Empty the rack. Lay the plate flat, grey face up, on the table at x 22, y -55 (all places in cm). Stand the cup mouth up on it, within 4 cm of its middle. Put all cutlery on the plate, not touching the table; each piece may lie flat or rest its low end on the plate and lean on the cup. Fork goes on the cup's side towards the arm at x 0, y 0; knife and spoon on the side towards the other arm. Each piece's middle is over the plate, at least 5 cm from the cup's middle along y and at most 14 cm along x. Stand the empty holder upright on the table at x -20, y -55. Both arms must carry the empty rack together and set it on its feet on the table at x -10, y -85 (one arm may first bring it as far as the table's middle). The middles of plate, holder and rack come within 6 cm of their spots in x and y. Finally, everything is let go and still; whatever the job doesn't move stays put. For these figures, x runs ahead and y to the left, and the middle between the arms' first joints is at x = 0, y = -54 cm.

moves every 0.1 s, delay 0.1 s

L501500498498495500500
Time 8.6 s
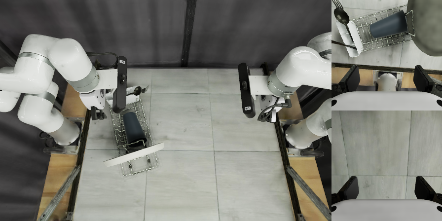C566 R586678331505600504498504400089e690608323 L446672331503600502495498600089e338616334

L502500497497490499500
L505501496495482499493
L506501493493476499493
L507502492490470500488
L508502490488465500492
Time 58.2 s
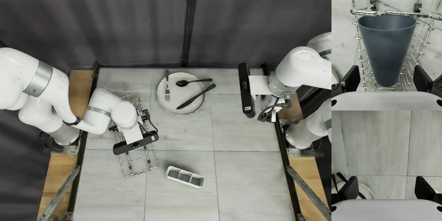C566 R586678331505600504498504400089e690608323 L462724331493598521594499535088e382600328

L500507500
L501514500500499500500
L497522503
L496526505
L495522505
L496515504
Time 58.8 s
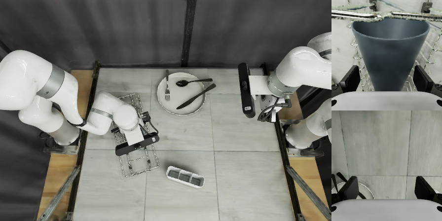C566 R586678331505600504498504400089e690608323 L463733332494598521593499536088e387600328

L498507502500500501460
L499503500500500501460
L500501500500500500460
L500500500500500500460
L499500500500500500460
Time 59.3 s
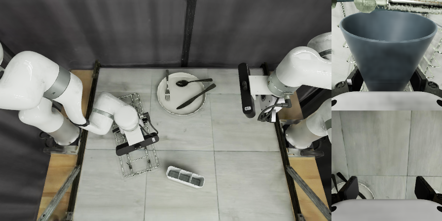C566 R586678331505600504498504400089e690608323 L462736333493598521593499536077e390600328

L499501500500500500460
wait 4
L500492500
L500485500
L503468498
L504454498
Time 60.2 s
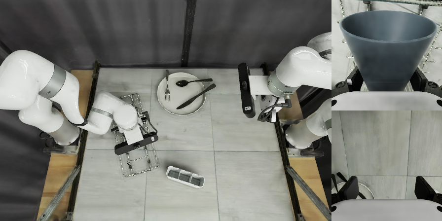C566 R586678331505600504498504400089e690608323 L460730333490597521593502536077e385600328

L509446499501498497490
L509445500502496497490
L517457506506487494490
L525470513511477491490
L527487520514471490490
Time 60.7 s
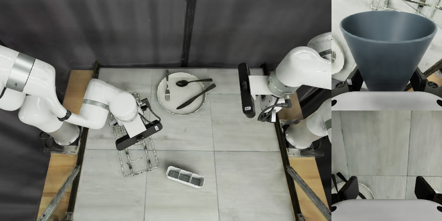C566 R586678331505600504498504400089e690608323 L465708335492596527586493551077e374601327

L531496523516467487490
L530500523516467486490
L530501523516468484490
L530501523516469482490
L530501523517470481490
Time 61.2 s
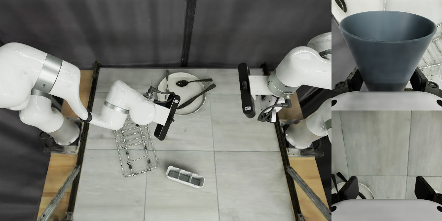C566 R586678331505600504498504400089e690608323 L480706349492585551530453583077e391600327

L531500523516472479490
L531501523516473477490
L530501524516473475490
L531502523516475474490
L531501524516476472490
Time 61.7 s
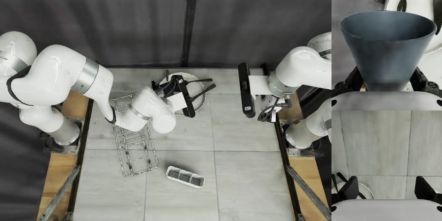C566 R586678331505600504498504400089e690608323 L497706365492565575452432555077e412606330

L531501524516478471490
L530501525516480470490
L530502525516481469490
L529501525516483469490
L530501525516485468490
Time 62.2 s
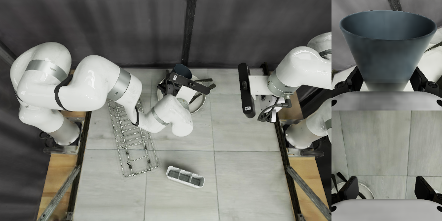C566 R586678331505600504498504400089e690608323 L513705379493543590405468508077e430616330

L524514520513488473490
L519526516510492479490
L510542509505496490490
L504551503
L501540500
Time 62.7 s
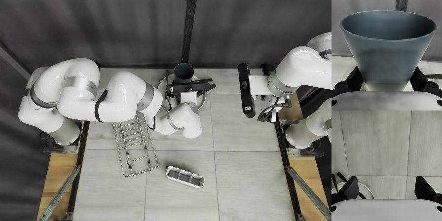C566 R586678331505600504498504400089e690608323 L520718386492531595400500492077e443628329

L501527500
L502516500
L501512500
L501506499
L501502499
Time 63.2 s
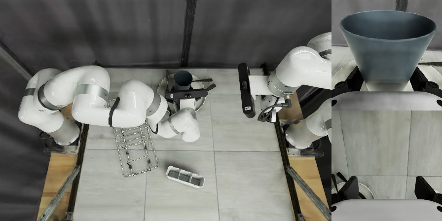C566 R586678331505600504498504400089e690608323 L521730386492531595400500492077e448636328

hold
hold
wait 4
L501501499500500499514
L501501499500500499513
L500501498500501500511
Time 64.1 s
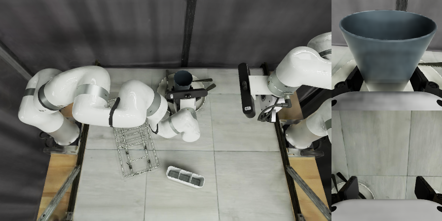C566 R586678331505600504498504400089e690608323 L521730386492531595400500492081e448636328

hold
hold
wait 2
L501496494
L501492487
L503483470
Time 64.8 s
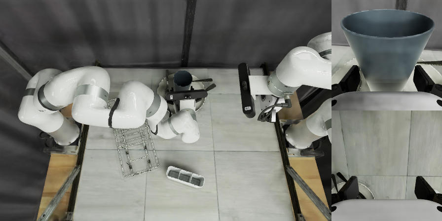C566 R586678331505600504498504400089e689608323 L521730384493531595400500492089e448635327

L504476457
R493498498 L496472454495502502500
R486497495500499501500 L485470458491504506500
R469493489499497502500 L467467468486507510500
R455490485498496503500 L454468472480510513500
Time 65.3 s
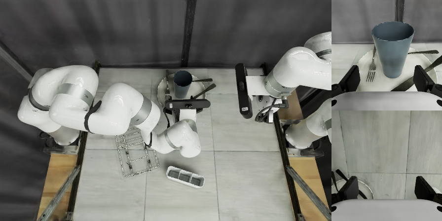C566 R580677329503600503500503400089e682606323 L514716361495543590401489500089e434622323

R443487481499496504500 L447466477479512512500
R436486479499495504500 L446466477480514511500
R433489477498494504500 L442472482479517512500
R432493478498495504500 L442477489478519511500
R432500477499495504500 L441489504478520509485
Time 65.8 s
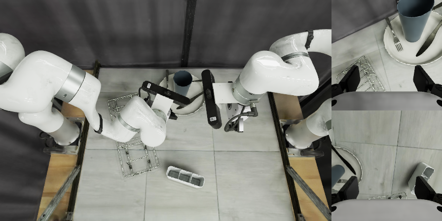C566 R547671318496600500508500400089e656601324 L486701349503577563412472539089e394603327

R432505477499495505500 L442500513478521507485
R434514477499494505476 L443515527479520505465
R435519478498494505476 L449525533479520503473
R438527478498495504464 L451534538480518503464
R440531480499495504477 L456538539481518501476
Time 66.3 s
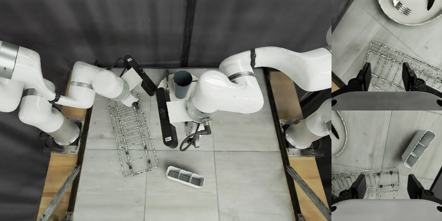C566 R515678307487599497517499402064e629605323 L463707359514595528441485579050e358605330

R443536480499495504471 L457539539481517499486
R443538480499496504482 L459538537481516498500
R444539481499495504489 L473541526486510498500
R443539480499495505500 L485544517491504498500
R455541485500497504500 L491536506495503501500
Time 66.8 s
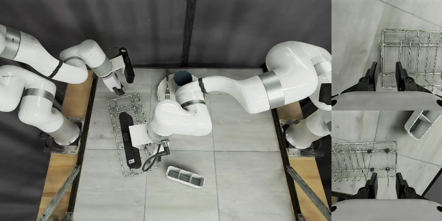C566 R482699296479597494527500404030e602623320 L446729377522597494473512595031e355607340

R467543489 L495525501498499502500
R482533495 L499512500
R491521498 L497504500
R496507499
hold
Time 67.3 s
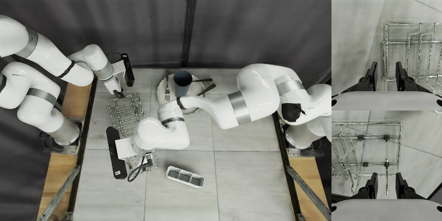C566 R473714293477597493528500404030e592637317 L445736377521598492472513595031e365604345

hold
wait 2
R499505500500499500500 L501505500
R498509499 L502510499
R498515499 L501515498
R497517499 L501517498
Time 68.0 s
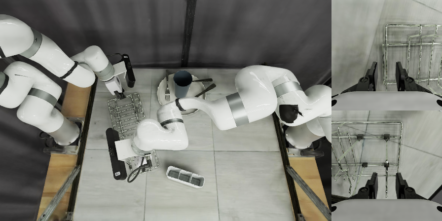C566 R472716293477597493529500404030e591639317 L447738377522597492472514595031e368604347

R497514499 L499515499
R498511499 L498512500
R498505499500500501470 L499506501500499500469
R500501500500500500470 L498502501500499500469
R501501500500500499482 L499500500500499500481
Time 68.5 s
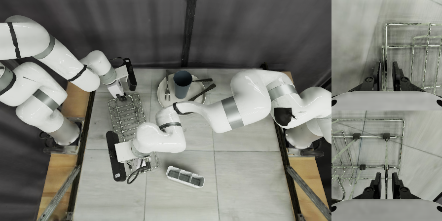C566 R471721292477597493529500404010e589642316 L447743376521597492472514595012e377603350

hold
hold
hold
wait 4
R500492500 L500493500
R500484500 L500485500
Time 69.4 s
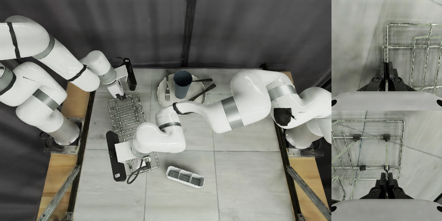C566 R471721292478597493529500404003e589642316 L447743377521597492471514595004e375603349

R499468500 L502470500
R499456499 L503457499
R499449498 L508450499501502498498
R500449498 L509449500501502498498
R514458492 L521458494
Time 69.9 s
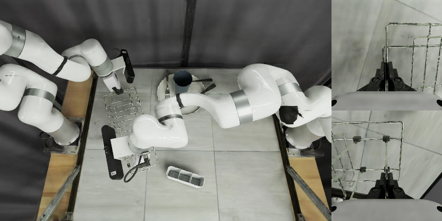C566 R472701292479597493530500404004e593635316 L446723375519598491470515594004e356606341

R527466485 L533466486
R542483479500498500498 L540481478501500499498
R549495476 L545493477
R553502476 L545499475501500500498
R552501476501498499498 L545499475
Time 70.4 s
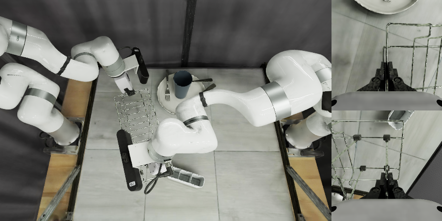C566 R490692281477597492530499405003e607619316 L465714365521597492470515594004e360605342

R553502477 L546499476501499500498
R553501479500498500498 L547499478
R554501482 L549499481501499501498
R555501483501498499498 L550499483
R555502486 L551499486
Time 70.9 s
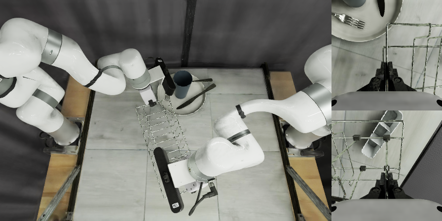C566 R520692268477597492533500406003e629606317 L492714351521597492467515593004e388601337

R555501488500498500498 L552499488502499499498
R557501491 L553499490
R557500493 L554499492501499500498
R557501496501498500498 L555499495
R557501498 L555499497
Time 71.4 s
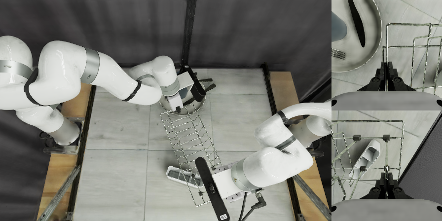C566 R546692264477597491535500406003e649601321 L516714346521597493465515593004e411605325

R558501500 L555498498501499499498
R558501500500498500498 L556498498
R557501501 L556499499501499500498
R557501502501498500498 L556499500
R557501502 L556498499
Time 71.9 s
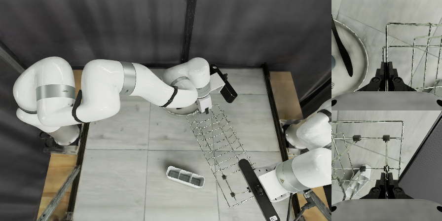C566 R576692263478597491537500407003e673603329 L544714345521598493463514592004e433619321

R556501501 L556498499501499499498
R552509501500498501498 L553507498
R548516501 L550515499
R532531502 L533530500
R516542501 L519540499
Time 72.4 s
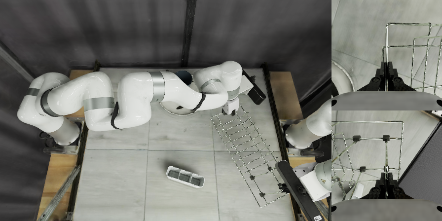C566 R603697263478597490539499408003e691611341 L569719344521598494461514591004e451642325

R508547503 L506545500
R503546503 L502544500
R502534503 L500532500
R503523503 L499521500
R501515501 L500513500
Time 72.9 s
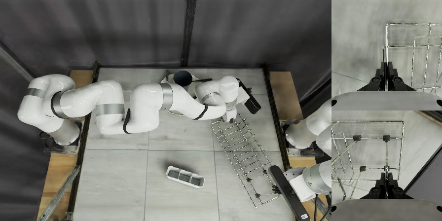C566 R606717263477597490539500408003e685607336 L572740344521598495461513591004e456654327

R501513502 L500511500
R501507501 L500506500
R501503501
hold
hold
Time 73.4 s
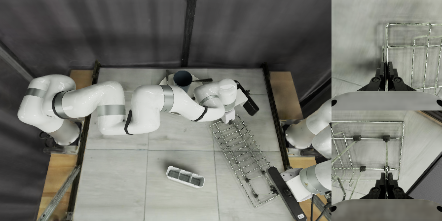C566 R606721263478597490539500408003e682605334 L572743344521598495461513591004e457655327

R500500501500499500520 L501499500500499499520
R500500501500499500520 L501499500500499499520
R500500500500500500515 L500499500500500500515
hold
hold
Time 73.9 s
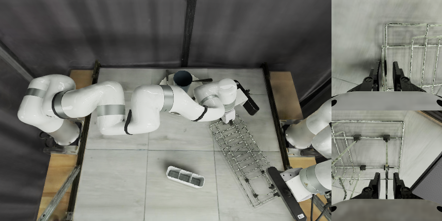C566 R606721263478597490540500408022e683606335 L573742344522597495461514591021e456654327

hold
R501494501 L498493501
R503489501 L496485501
R504475501 L493466502
R506463502 L489451502
R505457499 L477441500
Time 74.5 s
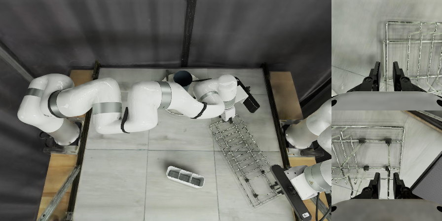C566 R609712265479597492540501408022e689610340 L569730345521598495461514591021e451644325

R506458500 L466439497
R504469499 L452449492
R501479498 L443459490
R501491500 L435469487
R500497499 L433472486
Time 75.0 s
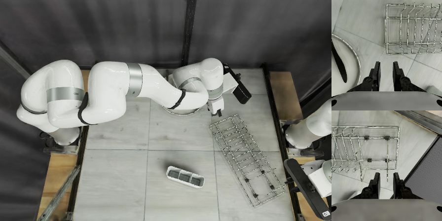C566 R611699266478597491540500408022e697617348 L548706340522597495462513591021e432619321

R500500499 L432472486
L433472485
L434472485
L435472483
L442475484
